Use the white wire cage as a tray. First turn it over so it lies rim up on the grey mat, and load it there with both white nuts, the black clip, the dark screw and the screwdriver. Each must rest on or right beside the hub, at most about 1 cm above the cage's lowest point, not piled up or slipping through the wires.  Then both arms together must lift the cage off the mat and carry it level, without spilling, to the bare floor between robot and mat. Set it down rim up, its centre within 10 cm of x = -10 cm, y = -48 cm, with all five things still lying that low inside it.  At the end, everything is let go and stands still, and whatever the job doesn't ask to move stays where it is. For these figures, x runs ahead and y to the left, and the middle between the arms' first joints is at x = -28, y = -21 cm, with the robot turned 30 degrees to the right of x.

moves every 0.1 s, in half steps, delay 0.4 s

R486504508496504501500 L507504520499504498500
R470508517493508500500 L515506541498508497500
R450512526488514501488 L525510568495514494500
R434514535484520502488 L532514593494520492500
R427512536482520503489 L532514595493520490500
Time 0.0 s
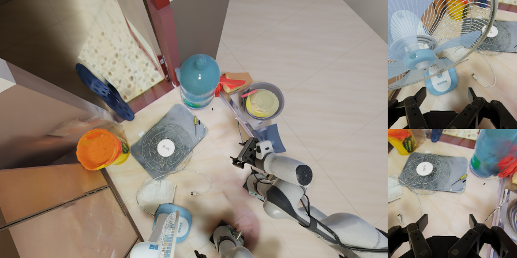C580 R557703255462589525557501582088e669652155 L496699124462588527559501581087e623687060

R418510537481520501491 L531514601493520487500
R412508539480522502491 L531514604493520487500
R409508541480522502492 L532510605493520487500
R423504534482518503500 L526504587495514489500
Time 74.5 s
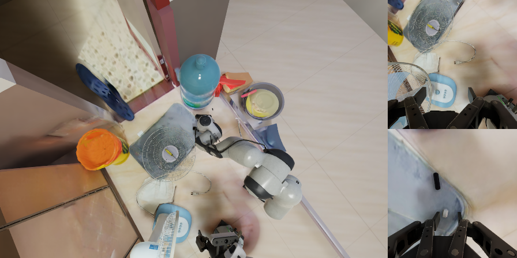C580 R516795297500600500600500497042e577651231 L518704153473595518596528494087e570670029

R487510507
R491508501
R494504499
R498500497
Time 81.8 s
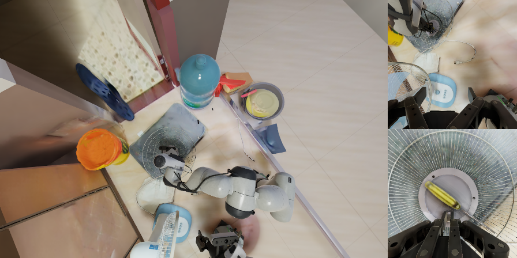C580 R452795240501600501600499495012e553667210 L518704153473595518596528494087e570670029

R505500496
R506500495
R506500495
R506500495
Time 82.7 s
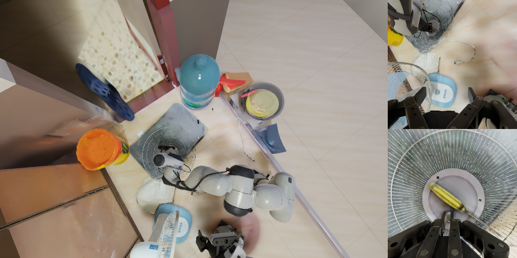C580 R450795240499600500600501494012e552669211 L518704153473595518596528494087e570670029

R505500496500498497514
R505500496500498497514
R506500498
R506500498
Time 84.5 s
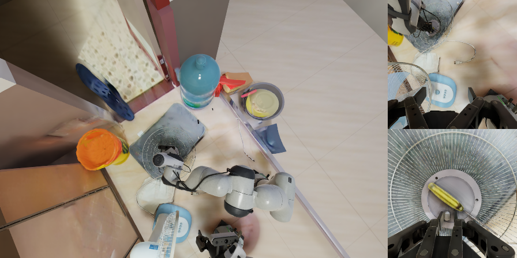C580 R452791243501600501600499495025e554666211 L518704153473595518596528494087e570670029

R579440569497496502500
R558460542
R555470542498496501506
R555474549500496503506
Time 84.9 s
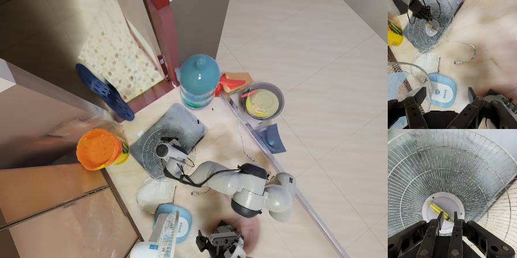C580 R462777258501600501600499497025e561658214 L518704153473595518596528494087e570670029

R561474560500494503505
R553474553
R554474557
R555476559499496506500
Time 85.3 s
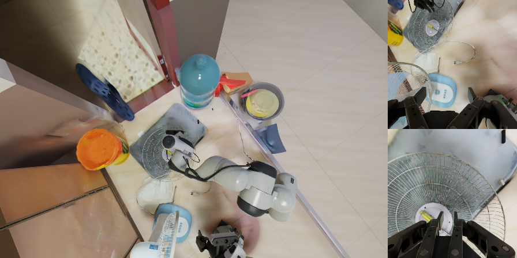C580 R470774266502600500600498500031e566653217 L518704153473595518596528494087e570670029

R559480564499496506500
R549482554499496506500
R548486556499496506507
R549488558502496506507
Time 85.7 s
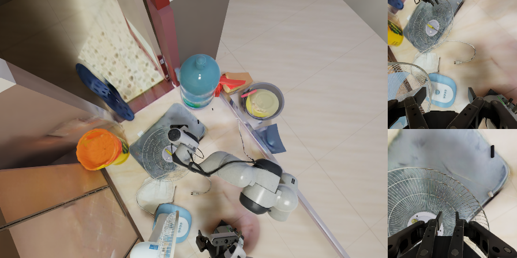C580 R478772276503600500600497502031e569651220 L518704153473595518596528494087e570670029

R554492565502496506506
R544490554502496506500
R544496557502496506500
R545502562502496506500
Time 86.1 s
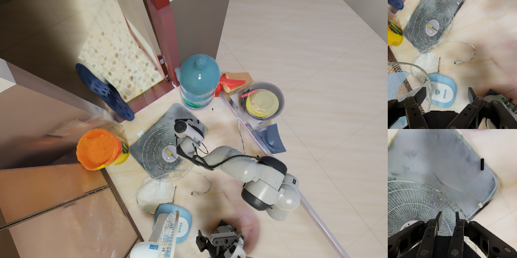C580 R486773285503600499600497504038e572650223 L518704153473595518596528494087e570670029

R548508566503496508500
R538508556503498508500
R538520559503498508500
R535532561502498506500
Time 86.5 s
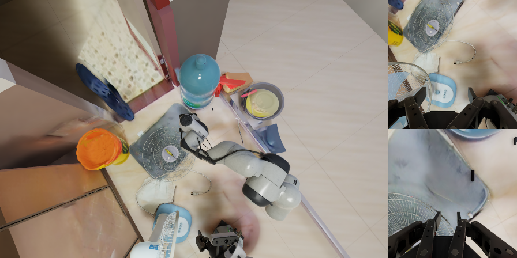C580 R494774294504600499600496507038e574650226 L518704153473595518596528494087e570670029

R536542567502496506500
R526540560502498506500
R525548561503498508500
R519548560505498506500
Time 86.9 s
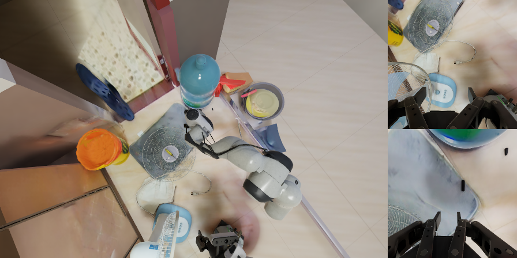C580 R502776302503600499600497508038e575651230 L518704153473595518596528494087e570670029

R515546558505498506500
R508536549504498505500
R497534540504498505500
R487530534505500506500
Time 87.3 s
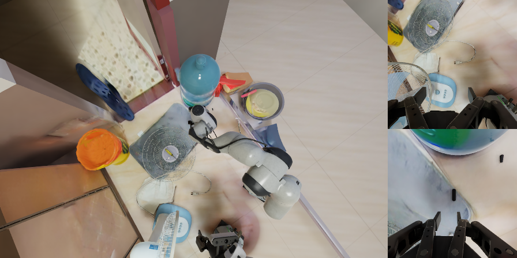C580 R509783309503600498599498510038e576653234 L518704153473595518596528494087e570670029

R481530528505500506500
R482528526505500506500
R482522526503500508500
R480520524503500508500
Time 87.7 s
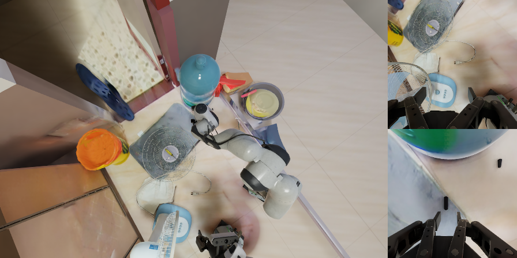C580 R513789313503600498599497511038e575656237 L518704153473595518596528494087e570670029

R480518524503500508500
R480518524505500506500
R479518522505500506500
R479514522502500506500
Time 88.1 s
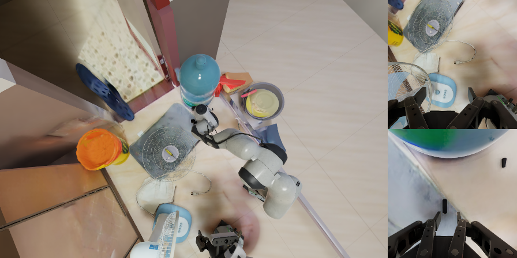C580 R513793313503600498599497511038e574658238 L518704153473595518596528494087e570670029

R478508521502500506500
R476504522503500508500
R478500521503500508500
R480500520503500508500
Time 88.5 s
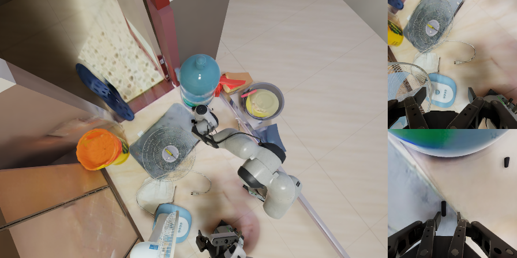C580 R513795313503600499599497511038e574659238 L518704153473595518596528494087e570670029

R480498520503500508500
R482500516
R485502511
R492504506
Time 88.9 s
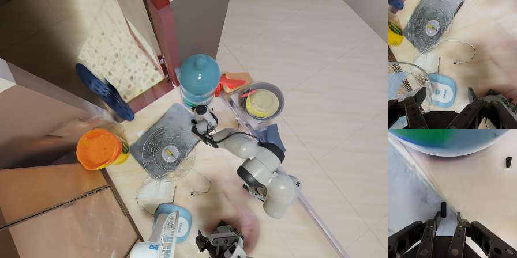C580 R513796314503600499599498511038e573660239 L518704153473595518596528494087e570670029

R496502501
hold
hold
hold
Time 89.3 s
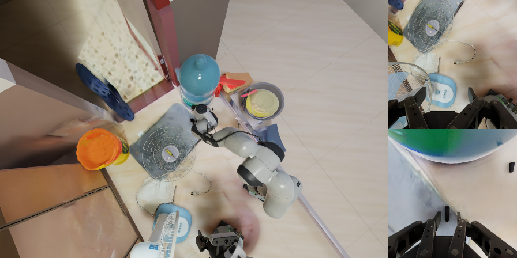C580 R511796316500600500599500511038e574661240 L518704153473595518596528494087e570670029

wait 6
R502498499499500498462
R502498499499500498462
R502498499499500498464
R502498499499500498481
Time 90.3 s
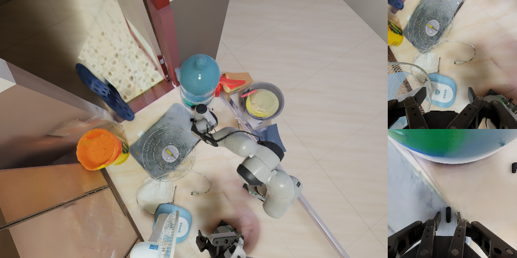C580 R510796316499600500599501511038e573661240 L518704153473595518596528494087e570670029

R503498498499500498490
R503498498499500498490
R503498498499500498490
hold
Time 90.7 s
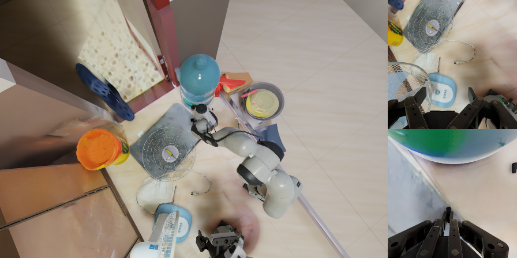C580 R510796316499600500599501511010e573661240 L518704153473595518596528494087e570670029

hold
hold
hold
R503488500
R501478502
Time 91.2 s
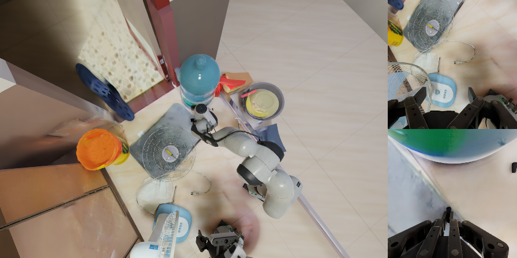C580 R510796316500600499599500511010e573661240 L518704153473595518596528494087e570670029

R500466500
R499456496
R486442481502496499490
R473432466502490499490
R453416442502484499490
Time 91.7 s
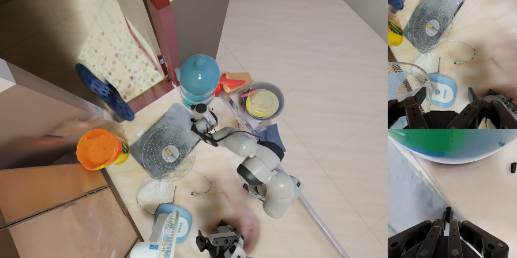C580 R510795316500600499599500511010e574660240 L518704153473595518596528494087e570670029

R443404428502478499490
R440416425503474498490
R444430427503472498490
R451448432505470496490
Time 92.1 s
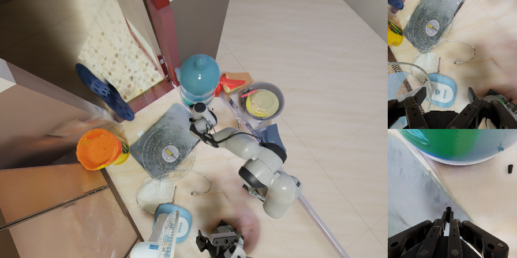C580 R505786313499600499599501514010e574657237 L518704153473595518596528494087e570670029

R469470453505476496490
R468482456505476496490
R463488453505472496490
R453488445505468496490
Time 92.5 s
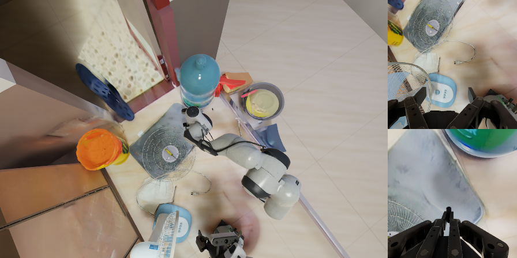C580 R494774301498600498597502526010e574652230 L518704153473595518596528494087e570670029

R460488455505474496490
R454492454505472496490
R452496454505470496490
R442500448505466496490
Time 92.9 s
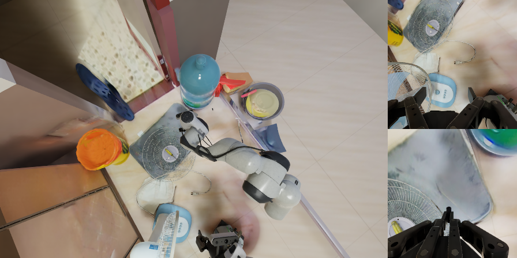C580 R487772293499600498593502537010e573651227 L518704153473595518596528494087e570670029

R452504461505474496490
R446516460506474498490
R442526461506472498490
R434534457506468498490
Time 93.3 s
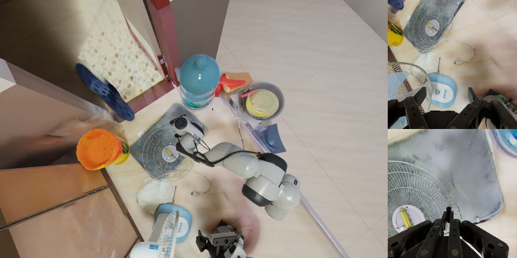C580 R480770283499600498587502550010e572651225 L518704153473595518596528494087e570670029

R442534468506474498490
R441542469506476498490
R441550469506478498490
R437558464504476499490
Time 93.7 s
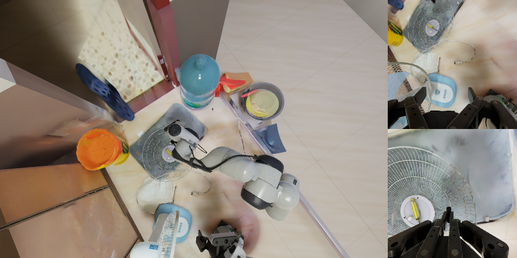C580 R473770274499600498580502560010e569652223 L518704153473595518596528494087e570670029

R446552473504480499490
R444560474504482499490
R445562478506484501490
R446564480506484501490
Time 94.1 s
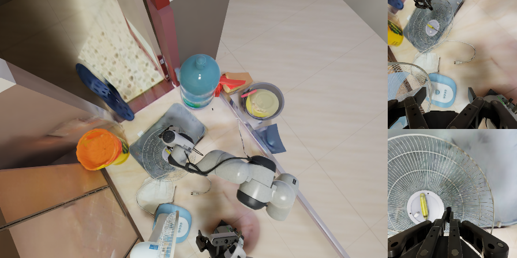C580 R465775266500600498573502569010e565657222 L518704153473595518596528494087e570670029

R452556485506486501490
R458554493506488501490
R467550502507492503490
R471546508507494503490
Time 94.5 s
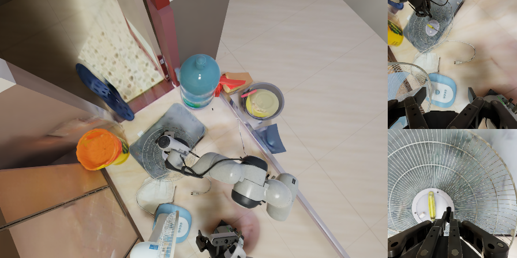C580 R459782260501600497567502574010e560662221 L518704153473595518596528494087e570670029

R474542509507494503490
R475538510505494504490
R477534509506494505490
R478534511506496505490
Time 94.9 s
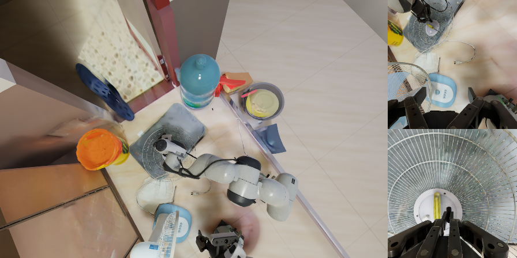C580 R456788257502600497565501576010e557667221 L518704153473595518596528494087e570670029

R481534511506496505490
R483534510505496504490
R483528510505496504490
R481522511505496504490
